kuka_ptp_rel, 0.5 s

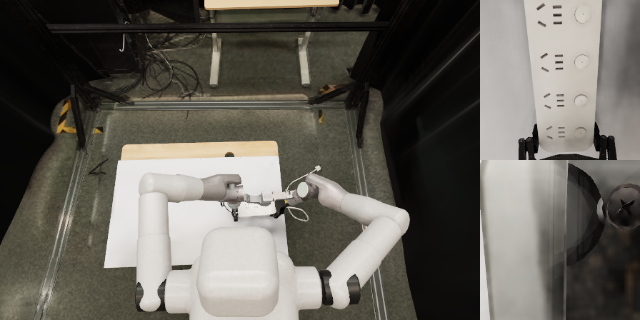R joints 65 49 -110 -88 33 8 33, 336 -148 48, -3 50 -86, 100 5 0, 67. L joints -85 7 129 -86 -78 49 -8, 328 21 45, -1 -3 -100, -100 -5 1, 67. Camera 12 14 1368, 39 -2 -92, -3 -100 0

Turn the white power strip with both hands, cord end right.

R: PTP_REL {A1 -0.83, A2 1.08, A3 0.33, A4 -2.10, A5 0.90, A6 2.28, A7 -2.62}
R: GRIP(63.9)
L: PTP_REL {A1 0.44, A2 -0.43, A3 -0.27, A4 1.07, A5 3.99, A6 -0.26, A7 -3.32}
L: GRIP(63.8)
